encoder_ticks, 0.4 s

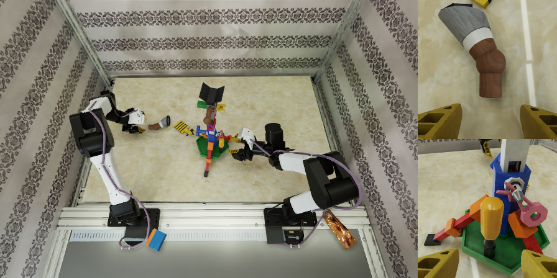R joints 17 83 25 26 -50 -26, 267 -92 116, 28 90 -34, 95 -31 -1, 52. L joints 19 125 90 -54 39 115, 420 327 51, 18 -59 -79, -96 6 -27, 49. Camera -173 -11 966, 49 2 -87, 0 -100 -2
2238,2994,2327,2344,1476,1752,52,2269,3469,3070,1430,2487,3354,49

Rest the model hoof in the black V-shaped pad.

2238,2994,2327,2346,1476,1752,51,2246,3484,3033,1505,2494,3314,50
